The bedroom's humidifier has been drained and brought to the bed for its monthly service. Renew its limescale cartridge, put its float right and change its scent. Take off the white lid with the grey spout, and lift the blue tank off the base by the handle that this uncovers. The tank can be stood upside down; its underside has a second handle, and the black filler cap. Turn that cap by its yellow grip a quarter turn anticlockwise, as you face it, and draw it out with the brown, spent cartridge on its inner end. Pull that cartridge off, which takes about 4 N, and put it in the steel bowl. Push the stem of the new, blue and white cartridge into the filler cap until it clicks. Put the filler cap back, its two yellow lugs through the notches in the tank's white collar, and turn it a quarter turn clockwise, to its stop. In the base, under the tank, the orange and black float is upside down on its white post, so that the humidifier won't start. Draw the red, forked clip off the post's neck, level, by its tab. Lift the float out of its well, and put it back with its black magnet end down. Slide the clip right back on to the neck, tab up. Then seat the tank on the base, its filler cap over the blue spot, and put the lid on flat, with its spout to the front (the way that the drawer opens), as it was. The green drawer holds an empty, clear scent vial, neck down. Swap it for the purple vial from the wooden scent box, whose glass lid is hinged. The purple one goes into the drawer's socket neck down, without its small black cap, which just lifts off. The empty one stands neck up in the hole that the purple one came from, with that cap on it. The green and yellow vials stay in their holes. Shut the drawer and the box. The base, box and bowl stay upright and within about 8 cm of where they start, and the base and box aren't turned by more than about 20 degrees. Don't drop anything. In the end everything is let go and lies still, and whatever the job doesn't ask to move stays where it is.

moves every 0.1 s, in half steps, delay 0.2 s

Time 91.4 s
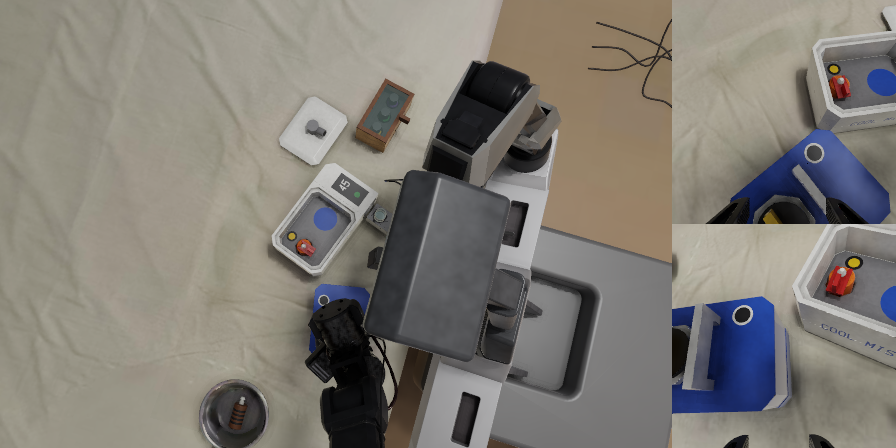C579 R519734277465591479512526596032 L496724253473593526569500573039

R510492638466518505500 L586548610499508498500
R509496641469520506500 L586548610497506499500
R503496647472524506500 L585548609
R501500650473524506500 L587550608498506501500
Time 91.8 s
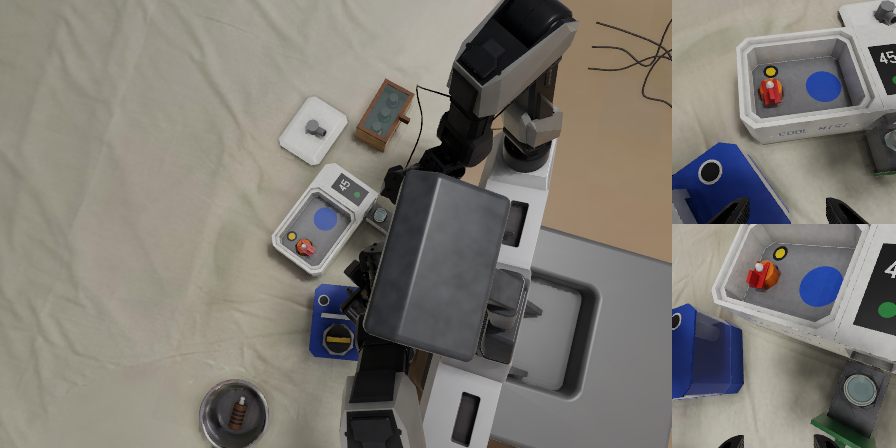C579 R525735302467586461518547586033 L510731275473592528569498573039

R497502661474524507506 L585548604
R501506680473524508506 L584548600
R510512697469522506505 L566540574
R513514714463522507500 L548534546
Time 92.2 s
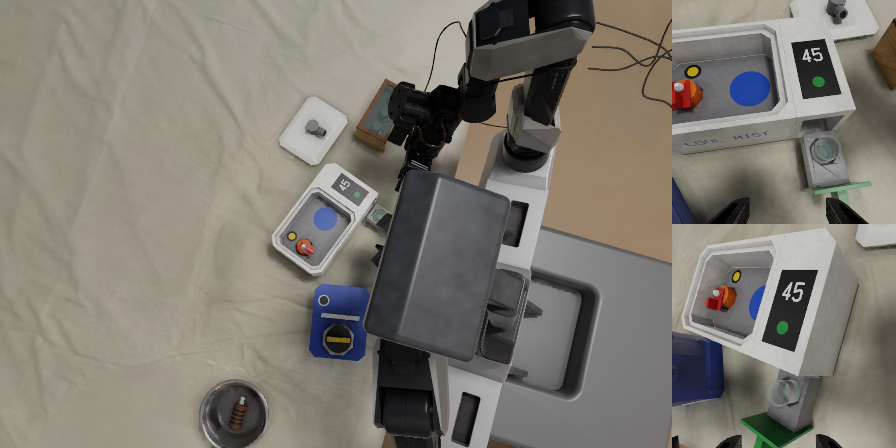C579 R528737321466580450523559578038 L524737295473592529569498572039

R521514721458524507500 L523520513
R529514724455526506500 L509504500497500499500
R528512683460526506500 L502496495
R528514638465522503500 L501496497
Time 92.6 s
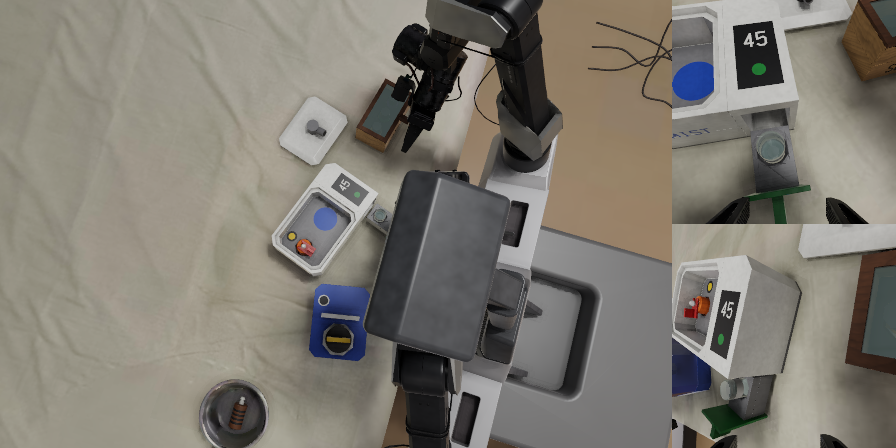C579 R531740345468571437523570568040 L529742300473593527570500571039

R519526581475516500500 L501496502
R509534529486506499500 L503496501
R500520504 L504496503
R495508507 L503496501
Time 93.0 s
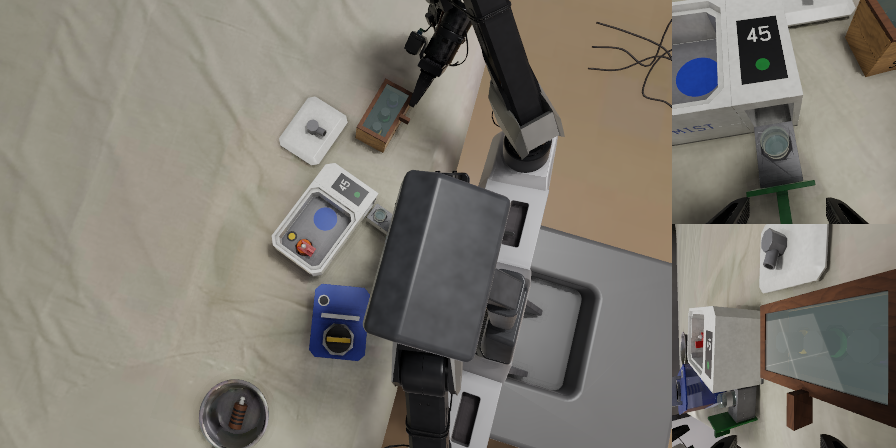C579 R536744361461558428529582549040 L529742300473593526570500571039

R493502508504498503500 L501496502
R493500508506498503500 L503496501
R495500507506496503500
R495500507506496503500
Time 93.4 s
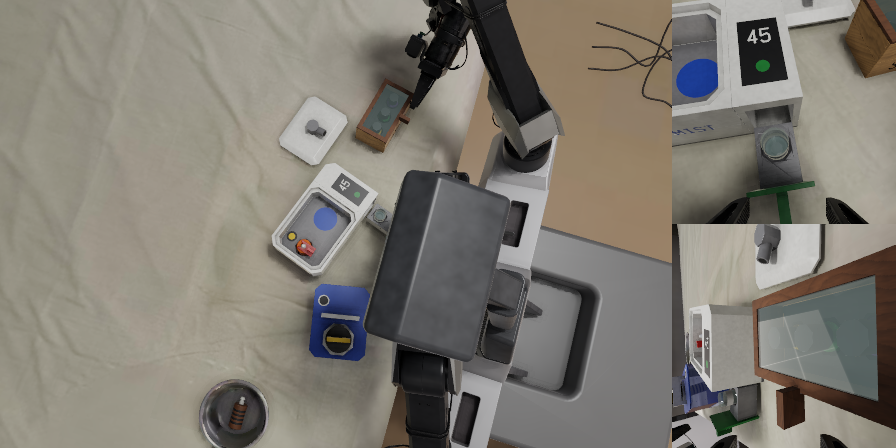C579 R536745361461556427530582548040 L529742300473593526570500571039

R496500505
R497500504
hold
hold
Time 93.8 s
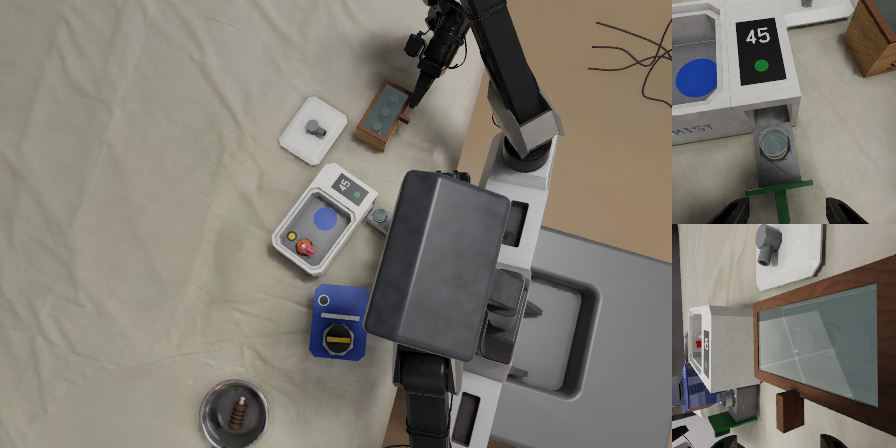C579 R536744361461557428529582550040 L529742300474593526570500571039

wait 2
R491512475498498501500 L474522514
R482524451497498499500 L448544526
R482526442 L437560530
R482524451 L439572522
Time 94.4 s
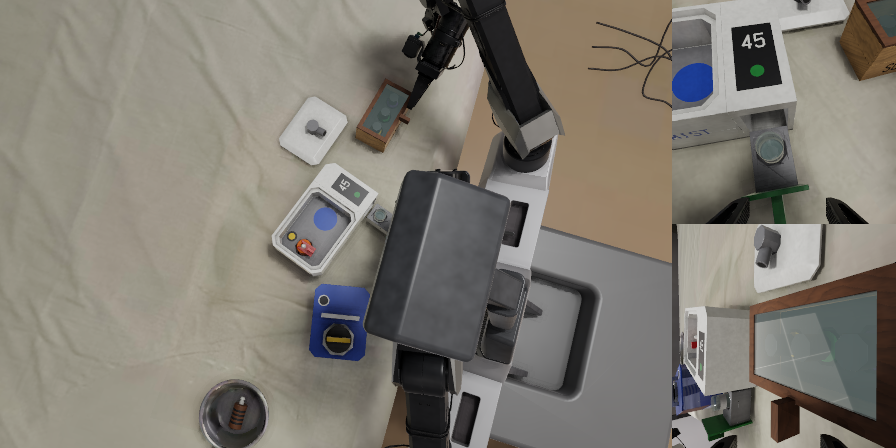C579 R534747358461558428528582550040 L527743303474592529571498570039

R487506477501500502500 L469570510
R493490492 L489568497496500500500
R492458507503502501500 L499542494
R488434511504502503500 L501518497498502501500
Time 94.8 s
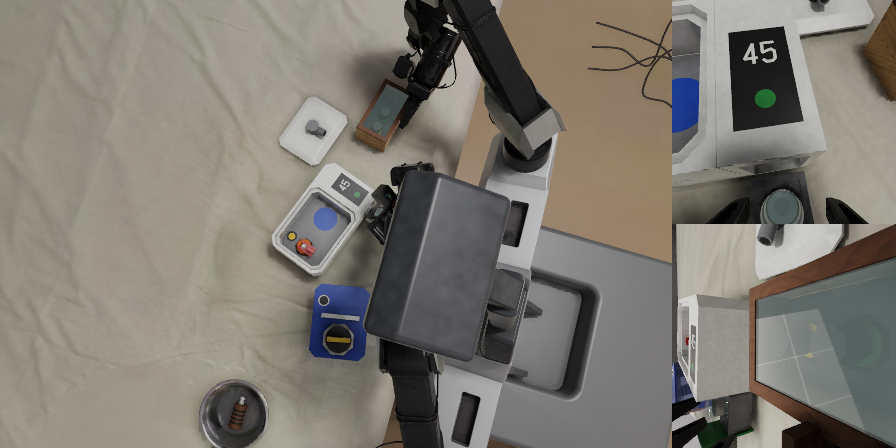C579 R531750353462558428527582551040 L519754306473592528570499571039

R472422520505502504500 L496506500
R460422527 L494500501
R446436534 L495502498500500500472
R435448536 L495504498500500500472
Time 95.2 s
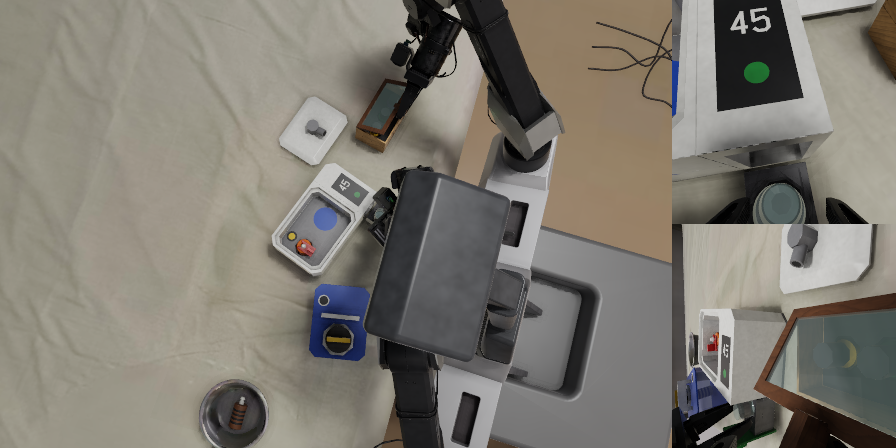C579 R527737355461558428527581552040 L520756306473592527571500571039

R429468537 L495504498500500500483
R426482536498498501500 L497504499500500500488
R442498527 L497504499500500500488
R460508518494500497500 L498504501500500500488
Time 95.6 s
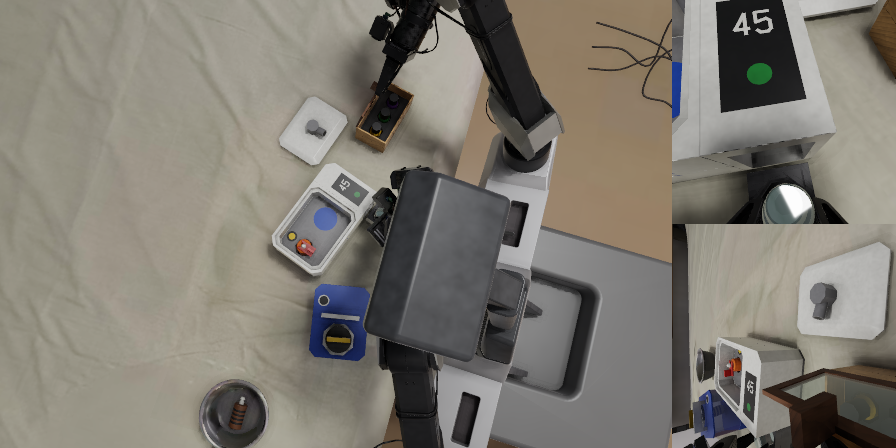C579 R513729363460559430527581553040 L520756306473592527571500570024

R483508507495502496500
R495506503
hold
hold
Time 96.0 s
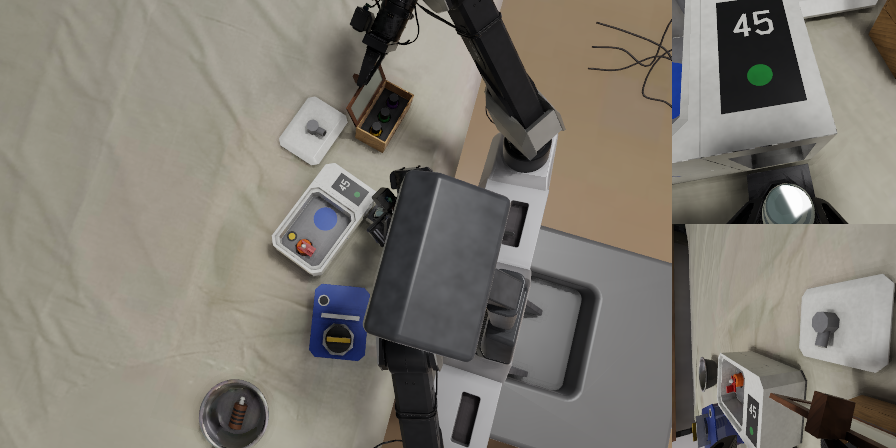C579 R508729365461558429528581551040 L520756306473592528571500570024

hold
R516482491
R532464483502502499500
R543454474525504495500
R548452471545506491500
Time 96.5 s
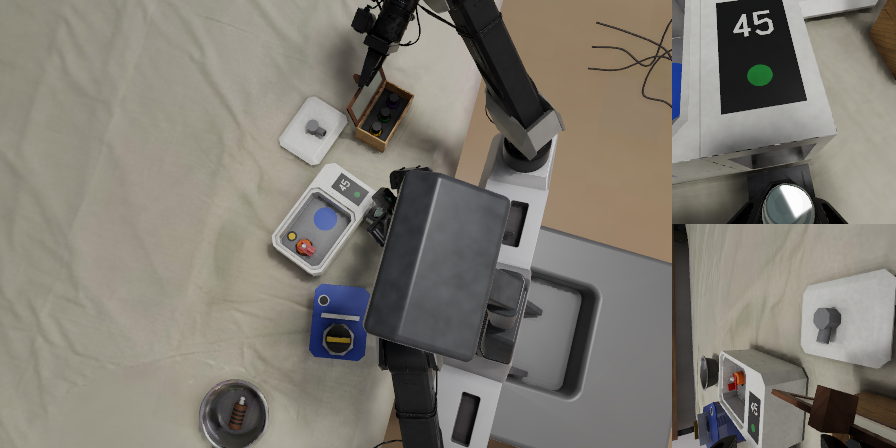C579 R511727363461558428528582551040 L520756306473592528571500570024

R535464476548504496500
R520482487540502498500
R519512489538502495496
R522528486541502491500
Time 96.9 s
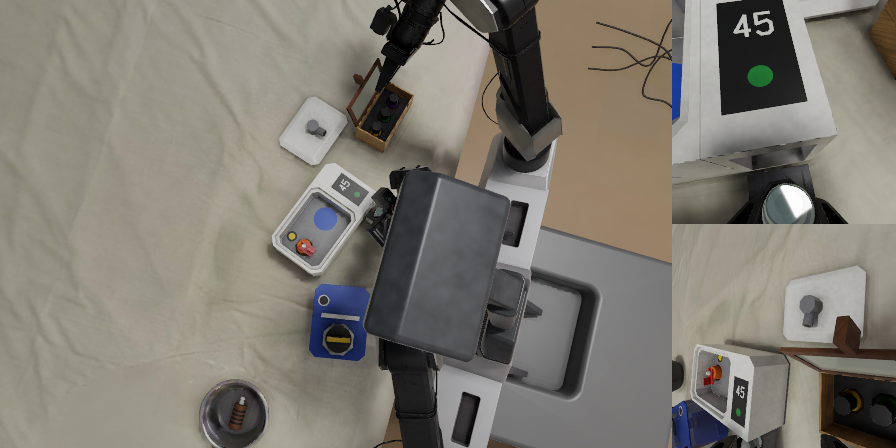C579 R518723361463578449536562569040 L519756306473592528571500570024

R526552481548502487493
R526574481554502486495
R524582482554500486494
R523582483551498485500
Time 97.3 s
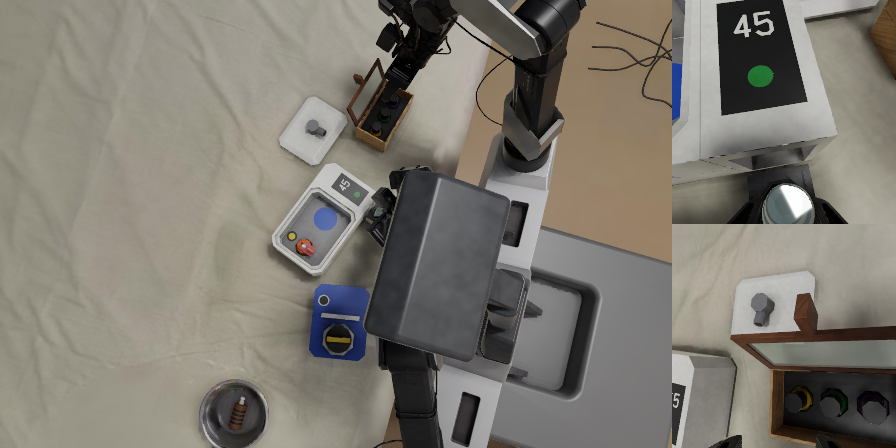C579 R522733361469593482545531584033 L519756306473592528571500570024

R507558496541500491500
R498538505529502495500
R495518507516502500500
R501510497
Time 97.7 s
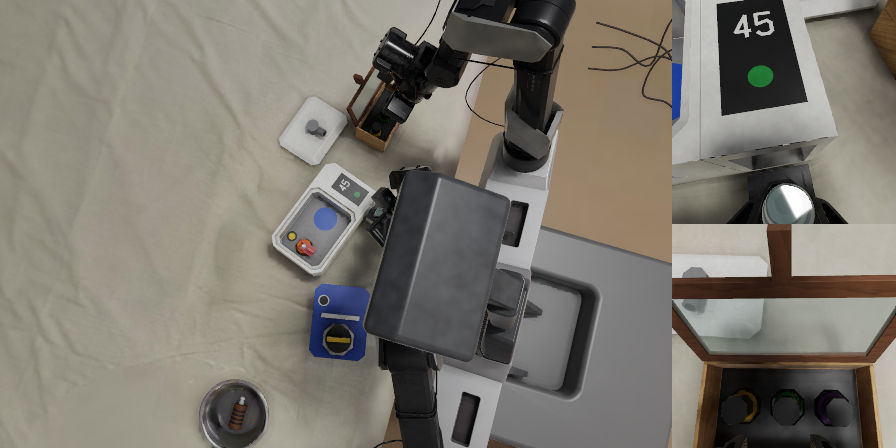C579 R523744362474596513548501588030 L519756306473592528571500570024

R505504497
hold
R503502501
hold
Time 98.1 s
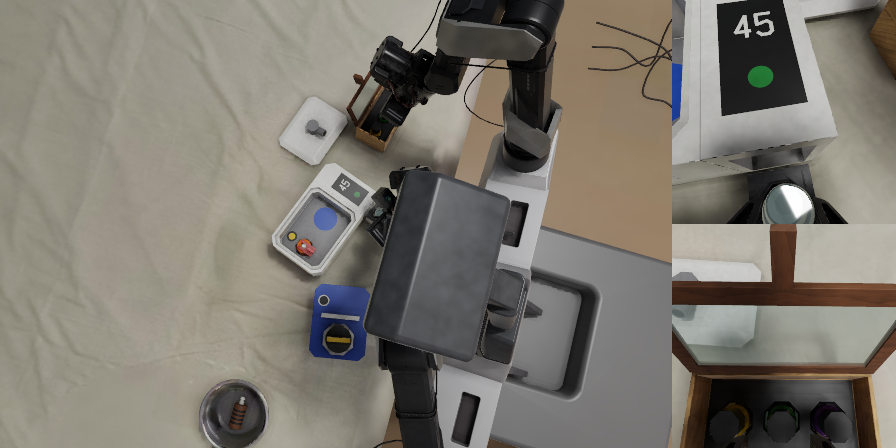C579 R523745362474595515548500588030 L519756306473592528571500570024

hold
R511512512502522499500
R518522524502542499500
R524532535502558499500
R523534542503568501500
R517532534503552501500
R513530523503532501500
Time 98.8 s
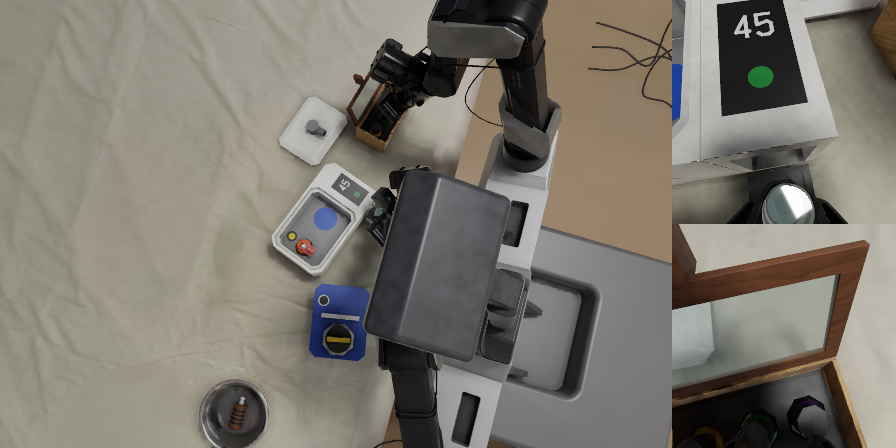C579 R526750368479595525578500563030 L519756306473592528571500570024

R512540509501514497500
R515554499499506494500
R511538499498502496500
R503512501500500500500
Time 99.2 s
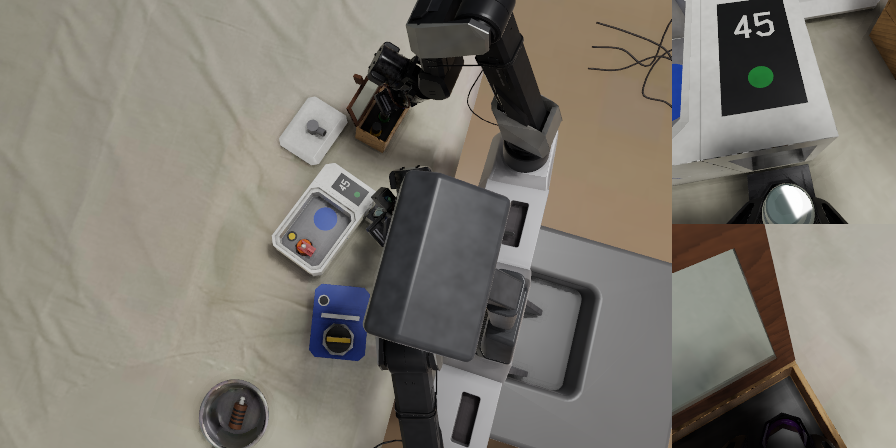C579 R527756371482594530586500551030 L519756306473592528571500570024

R495496503
R496496502
R498498501501500502478
R498500501500500500478
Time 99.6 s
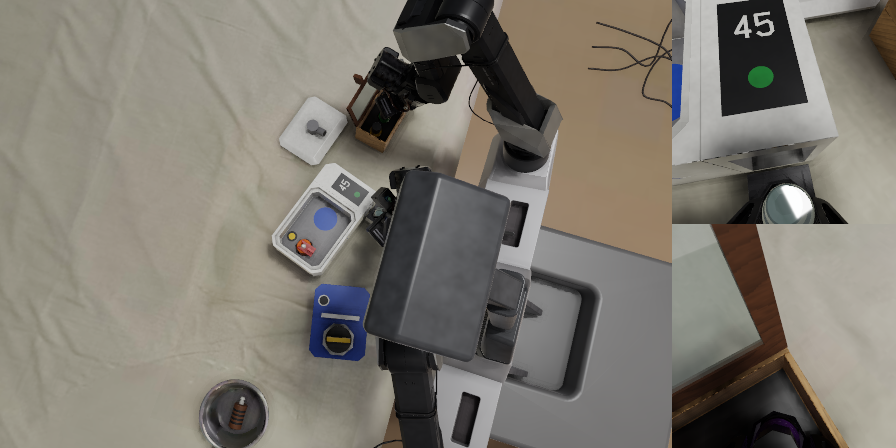C579 R527758371483594529586500551030 L519756306473592528571500570024

R500500500500500500488
R501500502500500500489
R501500502500500500489
R500500500500500500489
R494484501
R492470502502500504490
R488454507503500505490
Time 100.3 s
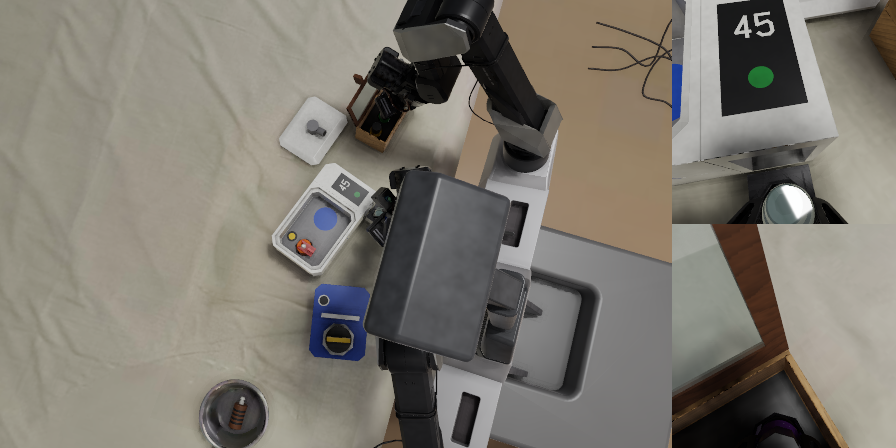C579 R528758371484594529586499550020 L519756306473592528571500570024

R489450506
R492452507
R496458509
R508474514
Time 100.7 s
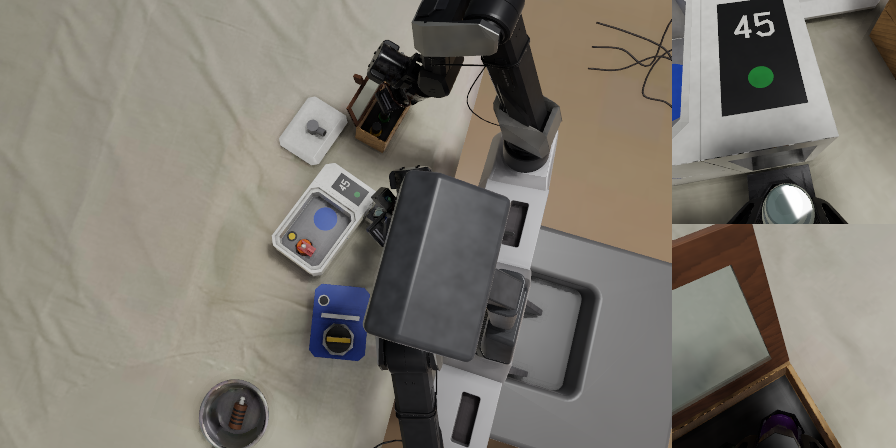C579 R526750371483594530586500551020 L519756306473592528571500570024

R515486519500502500490
R539496542499506498490
R557500562501506497490
R575518582501510497490
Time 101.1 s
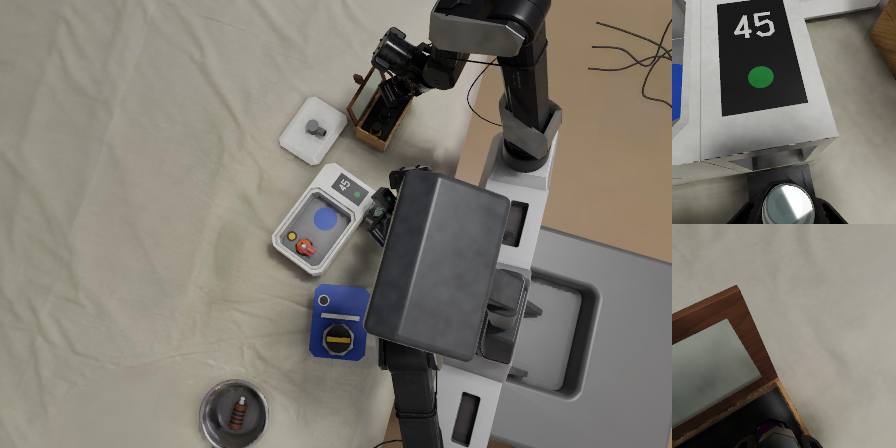C579 R529747374482594529586500552020 L519756306473592528571500570024

R584538586498510496490
R573574562494508494490
R559600536492506493490
R532598508493500495490
